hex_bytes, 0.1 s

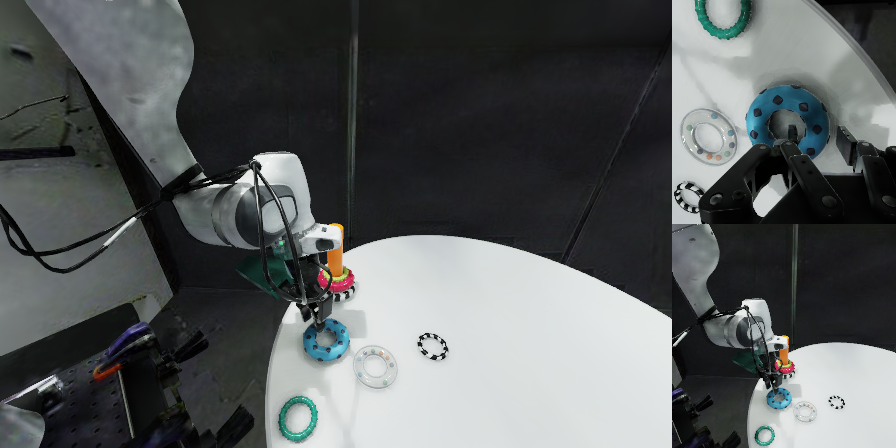R -53 432 369, 14 98 -15, -68 20 70, 44. Camera 473, -1 48 88, 100 1 0

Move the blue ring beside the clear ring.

80080882280080080080E
